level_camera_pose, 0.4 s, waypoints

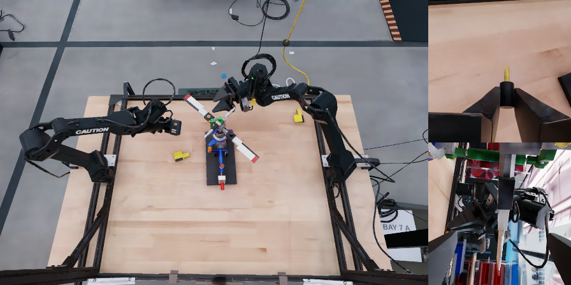R -11 841 526, -84 -3 -55, 7 -100 -4, 78. L -193 929 495, 41 79 46, 90 -25 -36, 12. Camera 1023, -2 92 40, 100 2 0
R497710381416497445507400496078 L452732374541579546590475464012

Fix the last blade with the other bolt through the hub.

R497710381416497445507400496079 L460723371547585523588452499000
